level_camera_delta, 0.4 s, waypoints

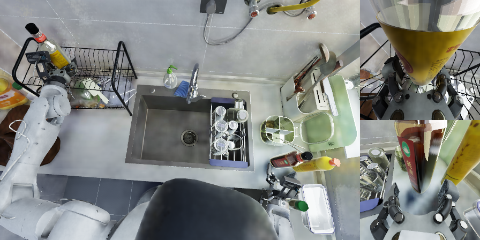R 467 865 58, 31 14 94, 95 1 -31, 104. L -499 656 483, -17 24 96, 98 0 18, 85. Camera 931, 0 95 32, 100 0 0

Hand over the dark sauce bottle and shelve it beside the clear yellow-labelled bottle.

R508499524500500499501 L503495492500502500501
